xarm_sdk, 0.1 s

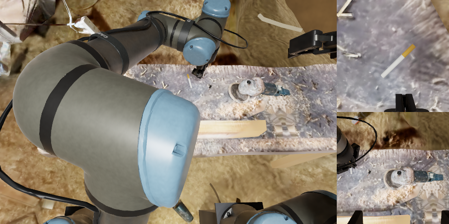R 369 -319 416, 46 -2 -89, -3 -100 1, 87. L 558 -149 75, 0 0 -100, 83 -56 0, 7. Camera 80 -1 752, 42 -2 -91, -2 -100 1
right.set_servo_cartesian([369.1, -319.3, 415.5, 179.6, -27.3, -1.7])
right.set_gripper_position(847)
left.set_servo_cartesian([557.8, -149.3, 75.4, 179.9, -0.1, 55.7])
left.set_gripper_position(64)

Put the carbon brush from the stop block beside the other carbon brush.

left.set_servo_cartesian([569.9, -189.2, 48.2, 179.9, 0.0, 55.8])
left.set_gripper_position(2)
